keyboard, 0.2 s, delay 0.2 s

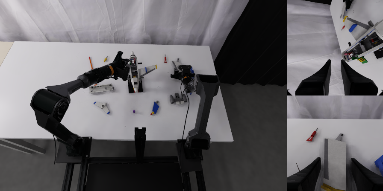R 271 897 715, -11 40 91, 99 5 10, 59. L -77 695 602, 57 40 72, -23 92 -32, 19. Camera 918, 2 87 49, 100 -2 0

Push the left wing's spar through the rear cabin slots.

R> f1
